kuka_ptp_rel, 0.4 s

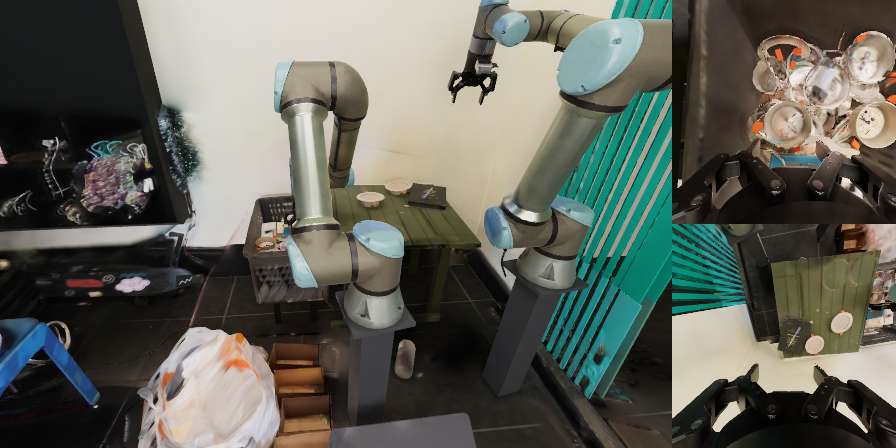R joints 80 -106 97 -99 -94 10, 460 -231 420, 30 -11 -95, 34 94 0, 88. L joints 85 -52 108 -147 -90 1, 586 351 -87, 0 1 -100, 9 100 1, 88. Camera -581 531 603, 84 -23 -49, -26 -96 0

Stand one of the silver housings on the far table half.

L: PTP_REL {A1 -0.01, A2 0.51, A3 1.74, A4 -2.28, A5 0.00, A6 -0.01}
